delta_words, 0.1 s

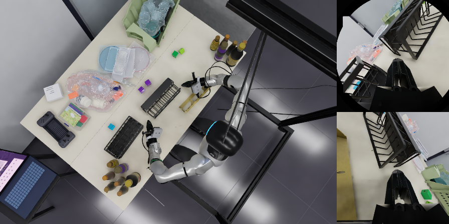R 80 1363 376, -93 36 -7, -29 -63 72, 0. L -118 1365 160, -22 24 95, 81 58 4, 0. Camera 1410, 0 99 16, 100 0 0

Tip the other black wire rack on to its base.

R left 1 up 3 away 2 cw 1 tipleft 1 L right 2 up 1 tipaway 1 tipright 1
